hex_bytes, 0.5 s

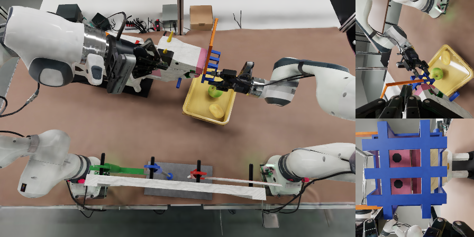R 138 699 457, -97 -1 24, -1 100 0, 64. L -54 455 345, 77 61 19, -54 78 -31, 0. Camera 1040, -2 94 35, 100 2 0

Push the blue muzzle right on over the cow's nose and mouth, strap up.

7FE803804800800800B76800800800800800800FFF
